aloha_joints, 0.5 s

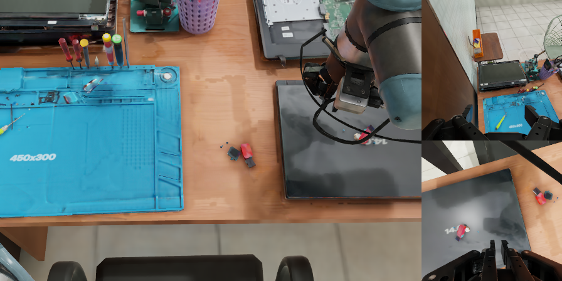R joints 96 -90 128 -131 -91 23, 408 -226 93, 6 0 -100, 29 96 2, 14. L joints -48 -50 -109 -85 66 -137, 378 413 459, 55 -4 -83, -12 -99 -3, 88. Camera -11 22 835, 42 -5 -90, -3 -100 4
[-0.845, -0.881, -1.902, -1.489, 1.160, -2.383, 1.00, 1.678, -1.567, 2.234, -2.294, -1.580, 0.403, 0.16]

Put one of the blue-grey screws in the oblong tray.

[-0.845, -0.881, -1.902, -1.489, 1.160, -2.383, 1.00, 1.581, -1.531, 2.326, -2.362, -1.573, 0.404, 0.16]
